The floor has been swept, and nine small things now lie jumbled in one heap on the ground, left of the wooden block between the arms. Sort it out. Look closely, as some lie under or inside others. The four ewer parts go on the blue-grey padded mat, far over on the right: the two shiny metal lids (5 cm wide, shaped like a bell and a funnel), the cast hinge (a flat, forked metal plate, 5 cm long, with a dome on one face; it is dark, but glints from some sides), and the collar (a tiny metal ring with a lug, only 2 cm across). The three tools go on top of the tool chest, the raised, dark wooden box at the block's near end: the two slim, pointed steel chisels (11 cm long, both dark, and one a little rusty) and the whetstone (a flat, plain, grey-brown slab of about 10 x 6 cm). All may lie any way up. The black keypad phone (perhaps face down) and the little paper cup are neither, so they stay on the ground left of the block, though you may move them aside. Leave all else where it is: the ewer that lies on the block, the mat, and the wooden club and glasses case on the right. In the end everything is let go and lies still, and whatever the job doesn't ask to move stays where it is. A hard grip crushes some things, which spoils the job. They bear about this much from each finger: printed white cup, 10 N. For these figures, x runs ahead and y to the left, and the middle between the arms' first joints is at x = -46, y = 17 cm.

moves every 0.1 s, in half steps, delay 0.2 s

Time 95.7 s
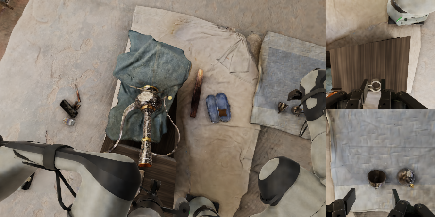C580 R658730303499600500597500474064e583619221 L491664211500600500477500403025e377616239

L489486494
L493490497
L496494501
L497496505
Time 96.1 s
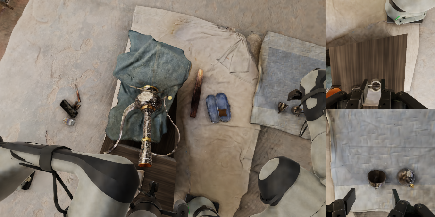C580 R658730303499600500597500474064e583619221 L489663209499600500475500403025e377616238

L499498504
hold
hold
hold
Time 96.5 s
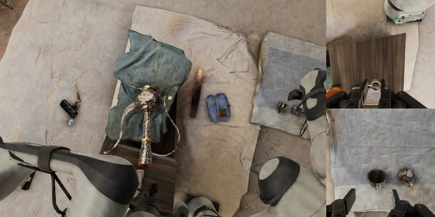C580 R658730303499600500597500474064e583619221 L489662209499600500474500403025e376615238

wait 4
L498512502
L498524502
L498544502
L500562500
L500566498
L497562497
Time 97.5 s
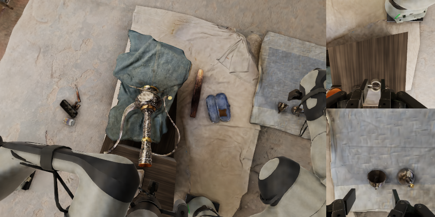C580 R658730303499600500597500474064e583619221 L489666210499600501474500403025e376615239

L495550495
L494538493
L494528493
L494522491
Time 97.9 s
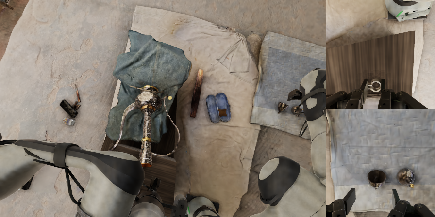C580 R658730303499600500597500474064e583619221 L490675211498600501473500404025e376615241

L496518491
L496516491497496497490
L498514490497496497490
L498512490497494497490
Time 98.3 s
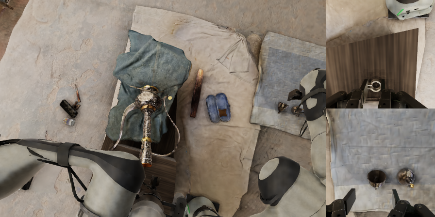C580 R658730303499600500597500474064e583619221 L489678211498600501472501404025e375615242

L495508489498494498490
L497506488498494498490
L497504488496494499490
L497502488495494497490
